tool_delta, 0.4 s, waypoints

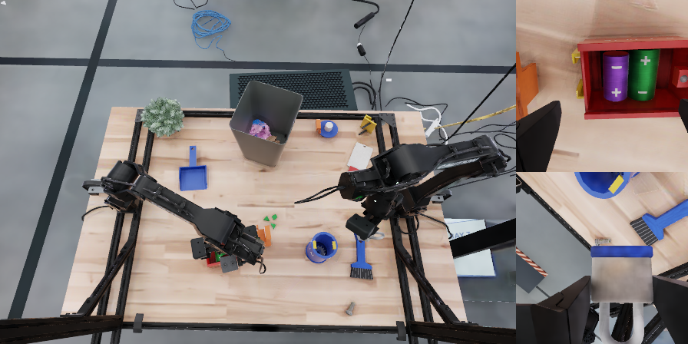R 281 778 173, -3 88 -48, 71 35 61, 41. L -87 925 165, -1 100 4, -97 0 -23, 79. Camera 1031, 0 92 40, 100 0 0

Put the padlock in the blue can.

R536480539509475536459 L500500500500500500501
